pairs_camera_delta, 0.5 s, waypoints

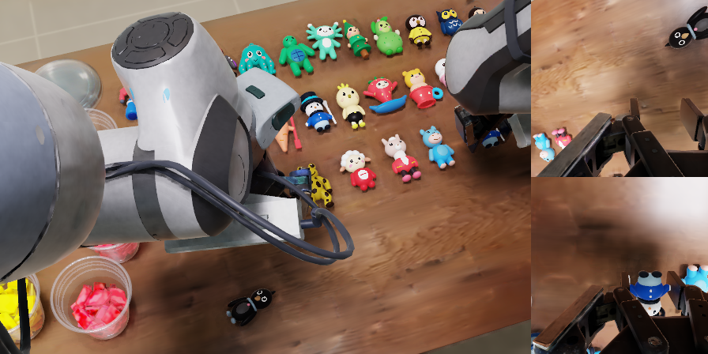R 309 -52 978, -2 50 87, -94 29 -18, 42. L 6 56 838, 28 48 83, -96 14 24, 44. Camera 864, 0 -49 -87

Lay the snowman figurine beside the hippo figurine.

R: position x=+0 y=-3 z=+20 rotation rx=+0.5 ry=+0.7 rz=-0.5 grip=-40 | L: position x=-3 y=+51 z=-9 rotation rx=+8.7 ry=+13.4 rz=+50.7 grip=+1
